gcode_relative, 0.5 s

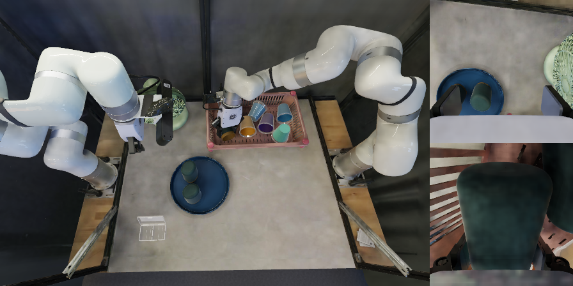R 166 -7 54, -37 12 -92, 35 -90 -26, 69. L 22 280 328, 7 11 -99, 99 8 8, 89. Camera -278 56 883, 43 -1 -90, -4 -100 -1

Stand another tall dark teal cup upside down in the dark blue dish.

T1 G91 G1 X-52.4 Y13.1 Z68.9 A15.7 B-24.1 C-3.0 S65.7
